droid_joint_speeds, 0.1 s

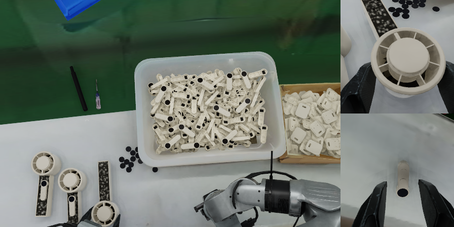R joints -51 -56 77 -30 -46 -34 71, 134 -112 20, -2 -1 -100, -37 93 0, 33. L joints 49 8 9 -38 2 8 -40, 139 144 36, 77 -38 -52, -43 -90 2, 56. Camera 149 -11 867, 26 -2 -97, -10 -100 0

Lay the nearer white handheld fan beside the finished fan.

[0.04, 0.01, 0.01, 0.00, -0.06, 0.04, -0.01, 1.00, 0.02, -0.02, -0.03, 0.02, 0.03, -0.05, 0.06, 0.01]
